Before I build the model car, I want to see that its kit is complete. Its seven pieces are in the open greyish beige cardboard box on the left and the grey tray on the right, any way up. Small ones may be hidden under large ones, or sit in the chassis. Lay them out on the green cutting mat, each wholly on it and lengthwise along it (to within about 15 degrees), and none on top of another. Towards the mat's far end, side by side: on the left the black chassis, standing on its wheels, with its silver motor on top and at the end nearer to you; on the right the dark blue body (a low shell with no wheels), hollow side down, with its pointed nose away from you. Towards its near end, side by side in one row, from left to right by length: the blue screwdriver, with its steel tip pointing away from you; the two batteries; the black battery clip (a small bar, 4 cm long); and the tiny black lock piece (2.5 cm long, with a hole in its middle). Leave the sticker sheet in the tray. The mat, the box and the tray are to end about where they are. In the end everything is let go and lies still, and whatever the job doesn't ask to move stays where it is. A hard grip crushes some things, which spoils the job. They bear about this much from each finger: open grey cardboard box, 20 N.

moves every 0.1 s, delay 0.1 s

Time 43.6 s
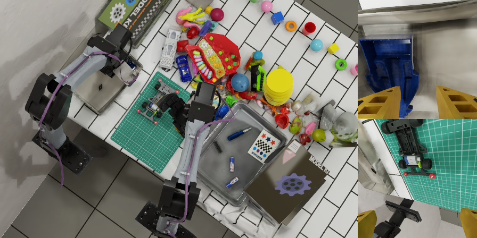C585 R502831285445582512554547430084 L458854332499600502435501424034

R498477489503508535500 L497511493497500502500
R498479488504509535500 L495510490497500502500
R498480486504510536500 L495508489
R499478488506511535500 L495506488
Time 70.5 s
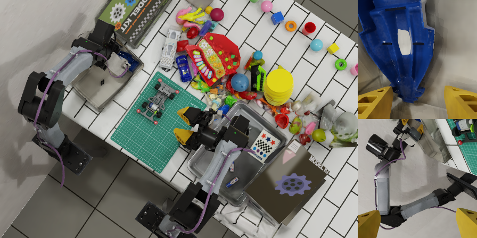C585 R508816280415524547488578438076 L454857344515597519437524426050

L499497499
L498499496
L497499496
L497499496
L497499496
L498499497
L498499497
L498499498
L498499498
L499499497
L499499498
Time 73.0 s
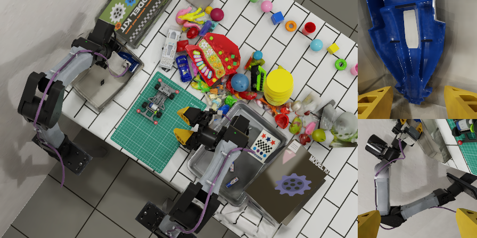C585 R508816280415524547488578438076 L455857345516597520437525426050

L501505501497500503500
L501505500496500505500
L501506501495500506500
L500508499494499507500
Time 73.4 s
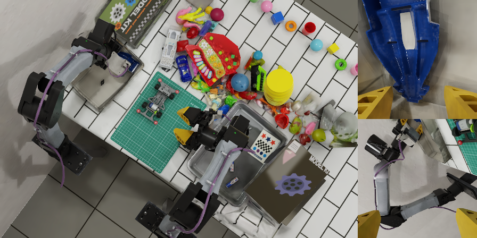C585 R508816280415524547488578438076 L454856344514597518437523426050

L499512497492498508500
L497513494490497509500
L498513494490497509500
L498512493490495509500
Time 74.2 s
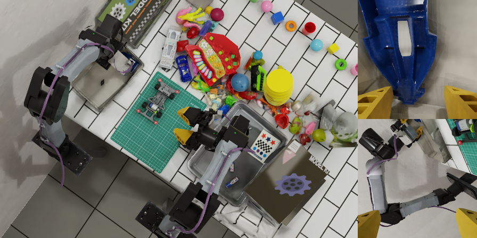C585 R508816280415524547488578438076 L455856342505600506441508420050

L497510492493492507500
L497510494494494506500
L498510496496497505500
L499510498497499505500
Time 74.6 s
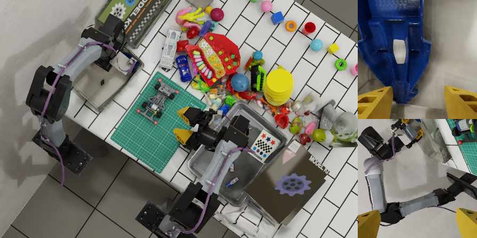C585 R508816280415524547488578438076 L454856340502600502446502416050

L499511499497499505500
L499511499497500504500
L499511500497500504500
L499509500498500503500
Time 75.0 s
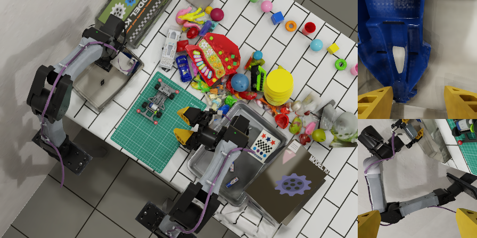C585 R508816280415524547488578438076 L455857340500600501447501415050

L499507498498500503500
L498507497
L498507497
L498507497
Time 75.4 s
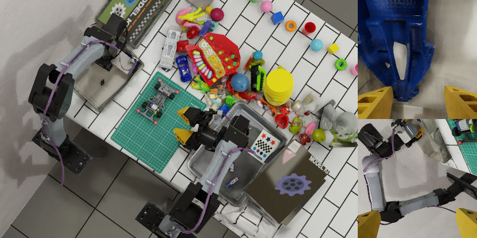C585 R508816280415524547488578438076 L455857340498600501447500415050

L498506497
L499506497
L499506497
L499506497
L499506497
L499506497
L498503497499500499500
L497500498
L497495498501501498500
L497490499502502497500
L498489502506503494500
L498488504509504492500
L501489507513505489500
L502490511514506488500
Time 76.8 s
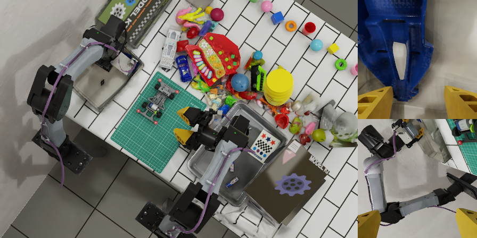C585 R508816280415524547488578438076 L454857340500600504446503416050

L504489513513505488500
L506489515513505488494
L507490517514505487494
L506491516512504488500
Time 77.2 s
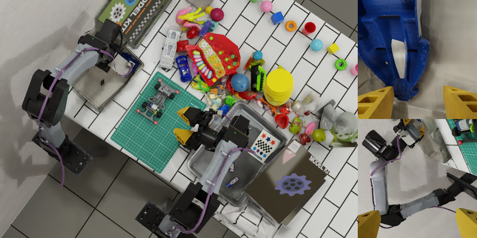C585 R508816280415524547488578438076 L454858341506599511444512418046

L506491514510504490500
L506491513508503492500
L505492512508502493500
L505492511507502493500
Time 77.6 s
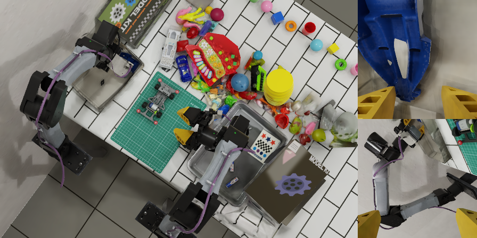C585 R508816280415524547488578438076 L454858341509599514443517419045

L505492511507502494500
L505492511507502494500
L505492511507502494500
L505492511507502494500
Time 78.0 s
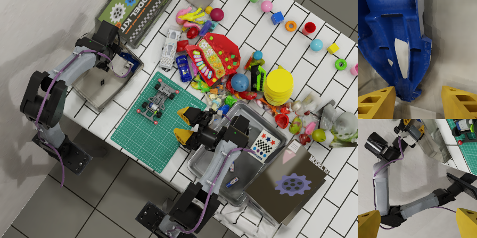C585 R508816280415524547488578438076 L454858341509599514443517420045

L505492511506502494500
L505492511506502495500
L505493510505501496500
L504493508504501497500
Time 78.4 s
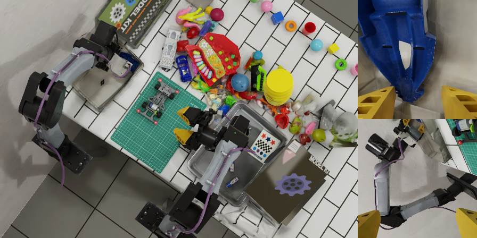C585 R508816280415524547488578438076 L454858343513598517443521421045

L502494503
L500495498
L499496497
L499497497
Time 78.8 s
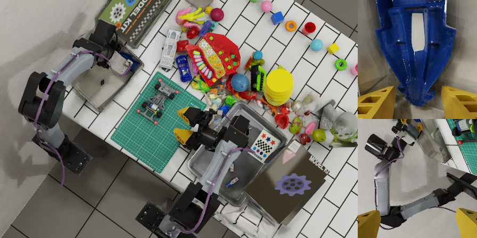C585 R508816280415524547488578438076 L456857345516597520443526422045

L498498496
L498498497
L499499498
L499500497
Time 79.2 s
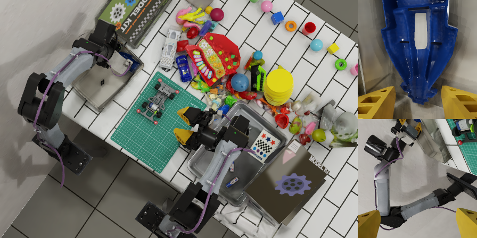C585 R508816280415524547488578438076 L456856345516596521443527423045

L499501497
L499500498
hold
hold
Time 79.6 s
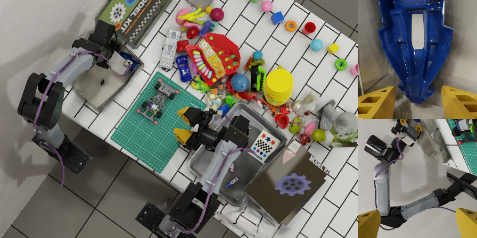C585 R508816280415524547488578438076 L455856344516597520443526422045

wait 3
L502499502
L504499502
L504499503
L505499504
L505500503
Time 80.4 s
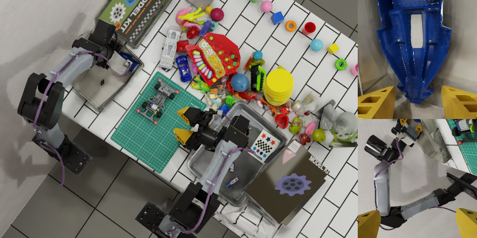C585 R508816280415524547488578438076 L455856344516597520443525422045

L504501502
L503503501
L502504502
L502505502499499501500
L502507501
L502509501
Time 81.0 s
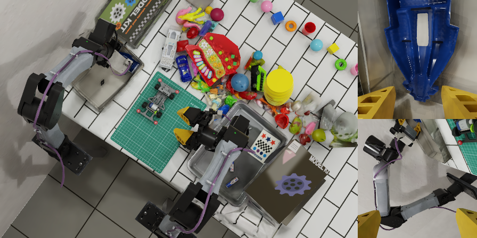C585 R508816280415524547488578438076 L456855345516596521443526422045

L502511500
L501511500498499503500
L501512500497499503500
L501512499496499504500
L501513499496499504500
L500514497496499504500
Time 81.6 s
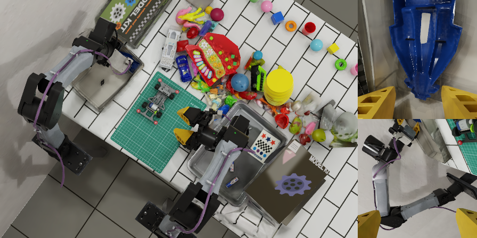C585 R508816280415524547488578438076 L456854346516596521443527422045

L500515496496499504500
L500514497496499504500
L500512498497499503500
L499507499
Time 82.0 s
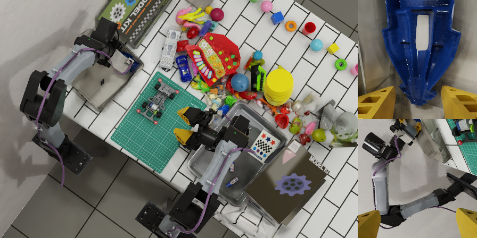C585 R508816280415524547488578438076 L457857345515597518442523422045

L498502500
hold
hold
hold
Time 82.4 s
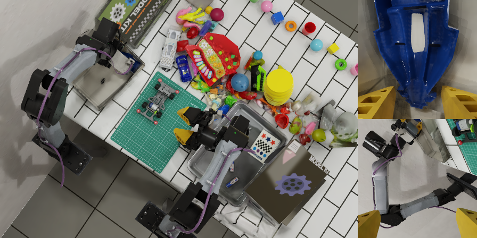C585 R508816280415524547488578438076 L456858345513598517443522421045

hold
L500501500500500500495
L500501500500500500495
L500501500500500500495
L500501500500500500495
L500501500500500500495
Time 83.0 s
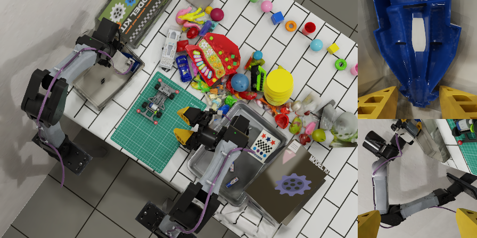C585 R508816280415524547488578438076 L456858345513598517443522421040

L500501500500500500495
L500501500500500500508
hold
hold
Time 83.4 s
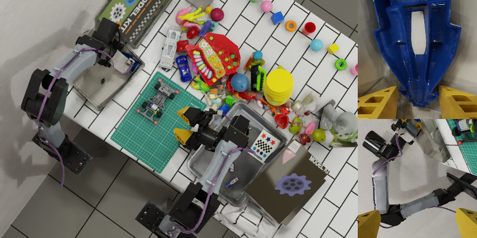C585 R508816280415524547488578438076 L456858345513598517443521421039

hold
L499499500
L497498500
L496497498
L494495496
L491495493500502500500
L488495490501503500500
L486495486501505500500
L483495484500506501500
L482495484500507501500
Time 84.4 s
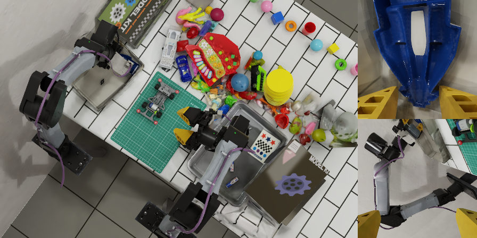C585 R508816280415524547488578438076 L455858343513598518442522422039

L482494485501507501500
L484495486501506501500
L487495489501506500500
L491496493501505500500
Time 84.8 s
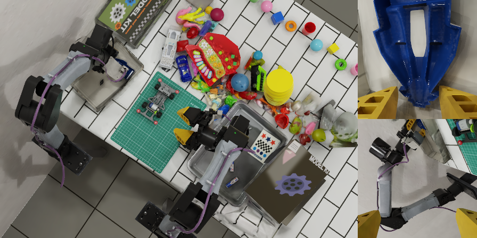C585 R508816280415524547488578438076 L451858339512598517438521424039

L493497495501504500500
L494498495500503500500
L494498495
L494498495
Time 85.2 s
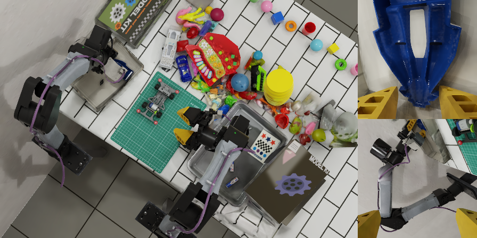C585 R508816280415524547488578438076 L450858339512598518437522425039

L494498495
L494498495500503499514
L494498495500502500514
L496498496499501500508
L498499497
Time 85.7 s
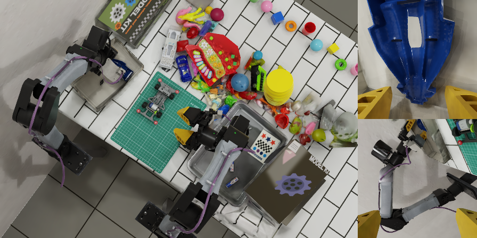C585 R508816280415524547488578438076 L449857339513597519436523427052

L499499497
L499499498
L499496497
L499493497
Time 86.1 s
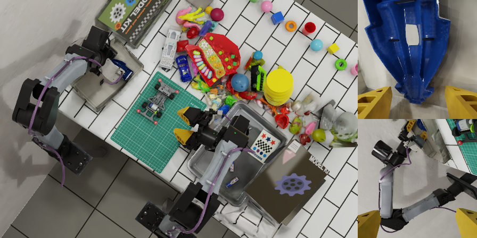C585 R508816280415524547488578438076 L449857338513597519435522427052

L499487496
L501480498
L507477498500500501505
L513477497498500502505
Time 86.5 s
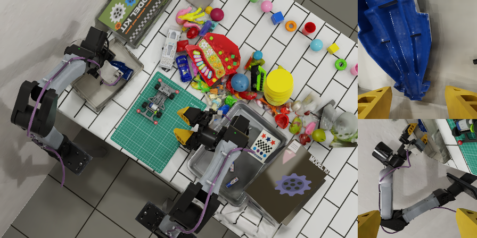C585 R508816280415524547488578438076 L447856335511598514435518426053

L520481497496499504511
L524486496495498506508
L520492495495497506500
L515500495494495507507
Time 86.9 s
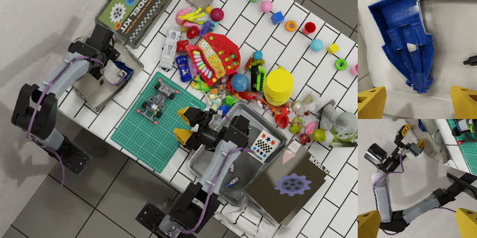C585 R508816280415524547488578438076 L452850333509599510433513427064

L510503495494495507507
L511502498495495507500
L512500499497496506500
L512500500498496505500
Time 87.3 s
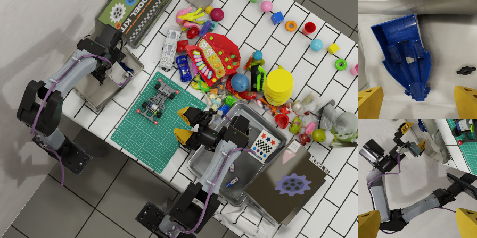C585 R508816280415524547488578438076 L454850330503600503434505425071

L511501500497496505500
L512501500497496505500
L511501502498497504500
L508501502500498504500
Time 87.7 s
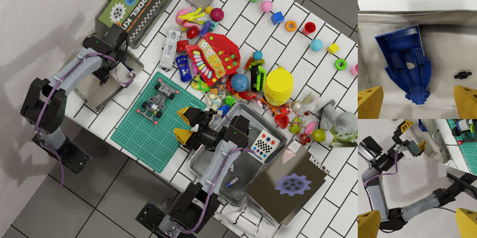C585 R508816280415524547488578438076 L456850329501600500435500424071

L506502503501498503500
L505502505501498502500
L506502505501498502500
L506502506
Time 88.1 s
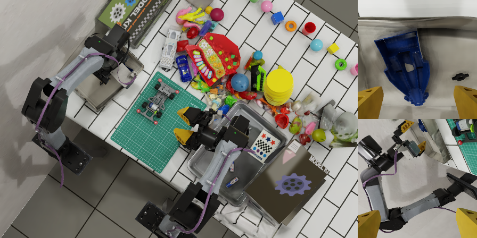C585 R508816280415524547488578438076 L457849329499600498436498423071

L506502505
L504501503
L501500502
hold
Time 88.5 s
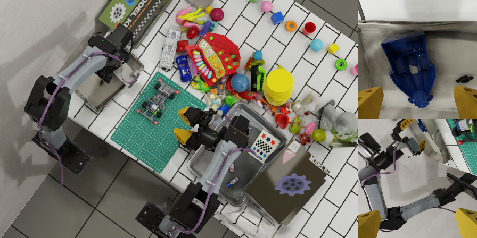C585 R508816280415524547488578438076 L459850329498600498437498423071

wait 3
L500502501500498499500
L500503501499496498500
L501505502499492498500
L502507502499489497500
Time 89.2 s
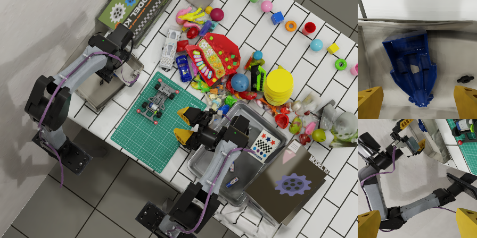C585 R508816280415524547488578438076 L459850330498600499438497422071

L504508502499487496505
L506508502499487495505
L506507503499489495500
L506507503499492495500
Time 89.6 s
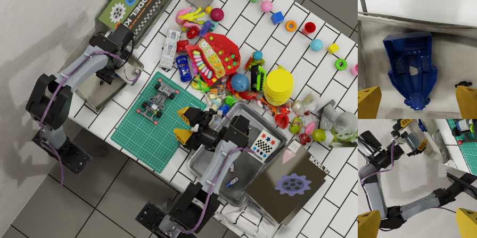C585 R508816280415524547488578438076 L458852330497600497446496416076

L506507502500495495500
L506508503500497494500
L506510503501498494500
L505513502500498495500
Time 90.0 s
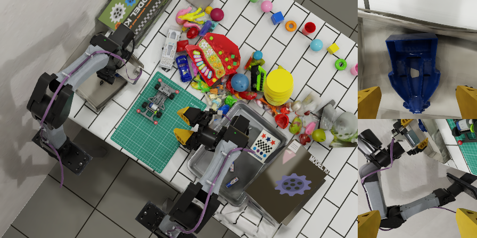C585 R508816280415524547488578438076 L459853330497600497450496414076

L504512500499498495500
L503513499499499496500
L503514499499499495500
L503512499499499495500
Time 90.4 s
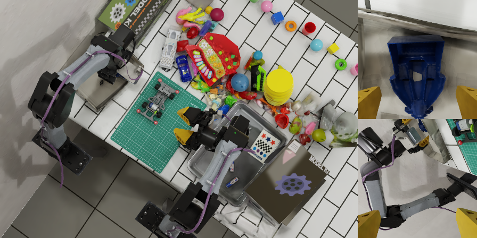C585 R508816280415524547488578438076 L459855331498600497450497413076

L503512499499499495500
L503510500500499495500
L503509500500499496500
L503508499499499496500
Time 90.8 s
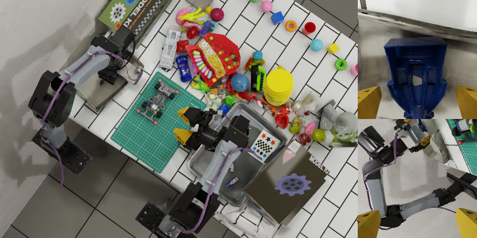C585 R508816280415524547488578438076 L459856330498600498450497413076

L503507500499499496500
L503506499499499496500
L503506500499499496500
L502505499499499496500
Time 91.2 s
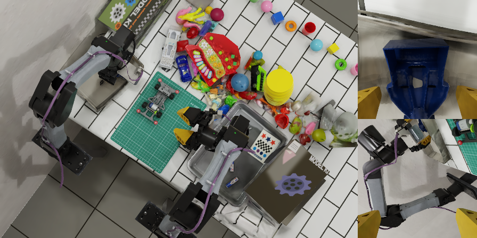C585 R508816280415524547488578438076 L460857330499600497450497413076

L501503500499499497460
L501502500500500498460
L501500500500500499460
L500500500500500500460
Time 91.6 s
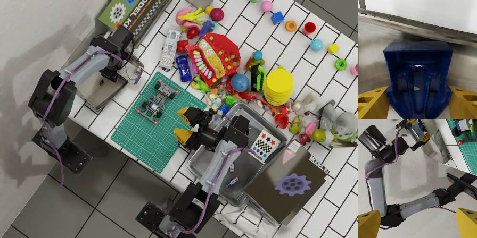C585 R508816280415524547488578438076 L460858330502600497451498413055

L500499499500500500460
L500499499500500500460
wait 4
L499497500
L499494501
L498485501
L497475502
L497460502
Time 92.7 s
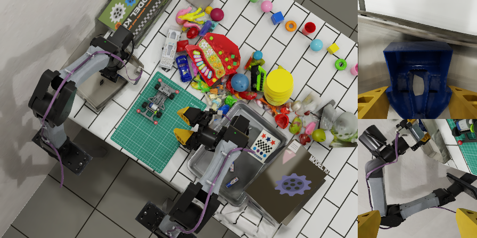C585 R508816280415524547488578438076 L460858330502600496451497413055

L497447503
L500442501502501498490
L500444496502501498490
L503456490503501495490
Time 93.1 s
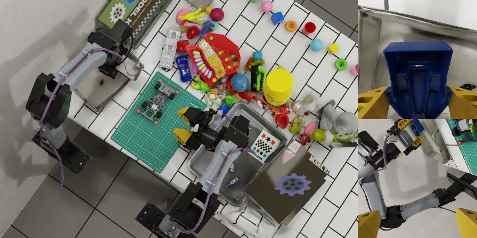C585 R508816280415524547488578438076 L460848332503600497452499412055

L507466485504501491490
L514470482507500485490
L519474478509499481490
L528474481512499476490
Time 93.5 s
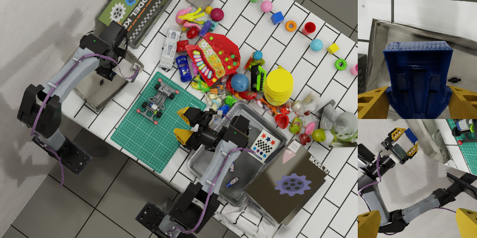C585 R508816280415524547488578438076 L460840329509600499453504412055

L534473485513499473490
L537473489514500471490
L538473491514501470490
L539472491513502469490
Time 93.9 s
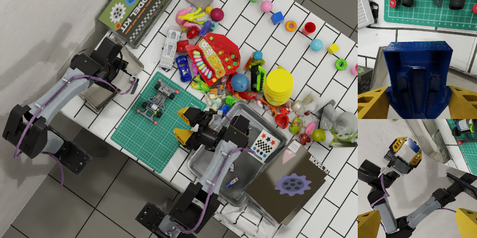C585 R508816280415524547488578438076 L466836319530595507456520412055

L539471491513503468490
L540470491513504467490
L540469490513505467490
L541467490512506466490
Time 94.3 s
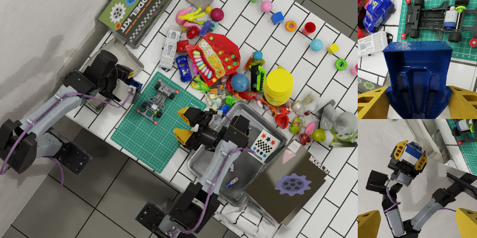C585 R508816280415524547488578438076 L471835313550586512461534414055

L541466490512507466490
L541465490512509466490
L541464489512510465490
L540463488513511465490
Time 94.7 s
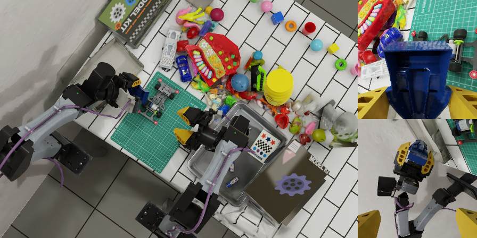C585 R508816280415524547488578438076 L480834306572569512468547418055

L539462487513512465490
L539461487513513465490
L539462487512514465490
L536465486512515467490
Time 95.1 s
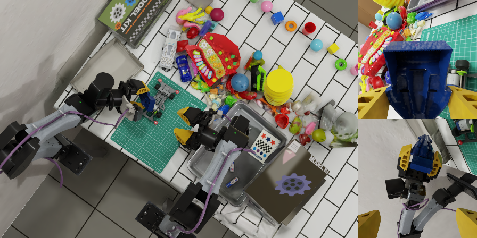C585 R508816280415524547488578438076 L487833300587548506473558423055

L532463486512514469490
L527461488513512472490
L523461490512510475490
L519464491511509478490
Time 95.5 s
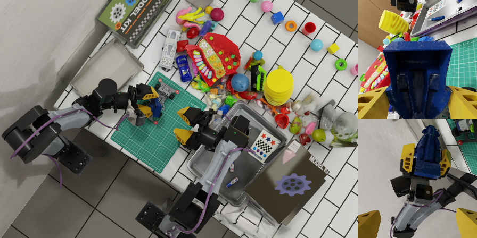C585 R508816280415524547488578438076 L494832296595530496477565428055

L516469492510508481490
L513473492509507483490
L511476492508506485490
L511477492507506485490
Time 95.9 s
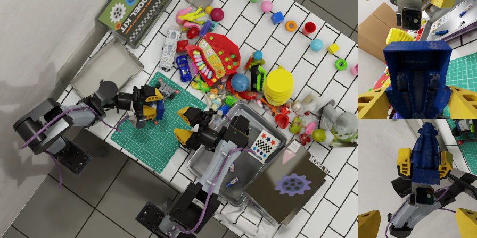C585 R508816280415524547488578438076 L498829294598519491480570432055

L511479492507506486490
L509480494506505488490
L507479496506503490490
L506477498506502491490
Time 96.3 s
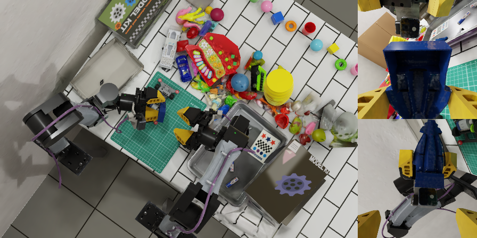C585 R508816280415524547488578438076 L499829292598514487480571433055

L505480499506501492490
L505481500505501492490
L505482500505501493490
L505484500505501494490
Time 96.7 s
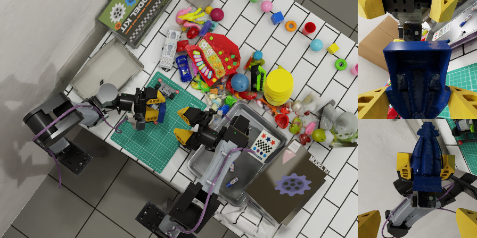C585 R508816280415524547488578438076 L499827291598511486482573435055

L504488501503500495490
L503491502503500497490
L502494502
L501498502
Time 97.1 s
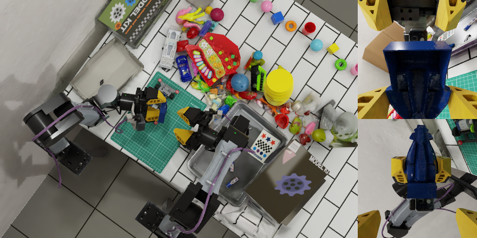C585 R508816280415524547488578438076 L500824291599507485485576437055

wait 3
R497501501
R494502501
R490503502
R486504503
